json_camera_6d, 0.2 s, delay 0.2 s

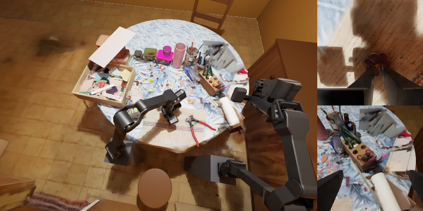R 416 -67 603, 7 -46 89, 99 13 -2, 86. L 48 58 835, -4 40 92, 43 83 -35, 10. Camera 815, 1 -39 -92
{"right": {"position": [0.416, -0.067, 0.603], "rotation": [0.104, -0.881, -0.462, 0.992, 0.126, -0.016], "gripper": 0.086}, "left": {"position": [0.048, 0.058, 0.835], "rotation": [0.904, -0.378, 0.202, 0.427, 0.835, -0.348], "gripper": 0.010}}

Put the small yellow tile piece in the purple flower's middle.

{"right": {"position": [0.416, -0.067, 0.603], "rotation": [0.104, -0.881, -0.462, 0.992, 0.126, -0.016], "gripper": 0.086}, "left": {"position": [0.051, 0.038, 0.791], "rotation": [0.904, -0.385, 0.185, 0.427, 0.837, -0.343], "gripper": 0.026}}
